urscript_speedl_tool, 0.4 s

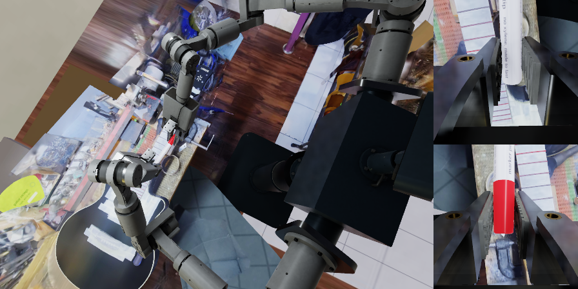R -151 801 157, -27 87 -41, -83 0 55, 16. L -211 795 66, 8 99 12, 83 0 -56, 15. Base. Camera 1014, 0 99 17, 100 0 0

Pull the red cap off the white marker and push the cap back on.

speedl(in_tool([0.004, -0.002, -0.003, 0.01, 0.01, 0.00]), a=5) # right
rq_move(142) # right
speedl(in_tool([0.000, 0.000, 0.000, 0.00, 0.00, 0.00]), a=5) # left
rq_move(255) # left
set_base([0.000, 0.000, 0.000])
